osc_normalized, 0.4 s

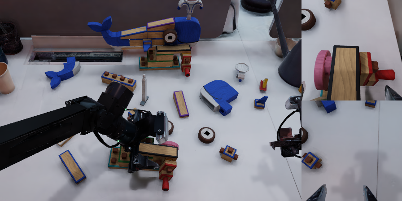R 342 -335 168, 57 6 -82, 11 -99 1, 40. L 348 -17 96, -2 -71 -70, -100 4 -2, 88. Camera 6 2 707, 64 0 -77, 1 -100 1

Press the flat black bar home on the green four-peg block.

[0.000, 0.000, 0.000, 0.000, 0.000, 0.000, 0.10, -0.010, -0.073, 0.017, 0.214, 0.002, 0.000, -0.99]
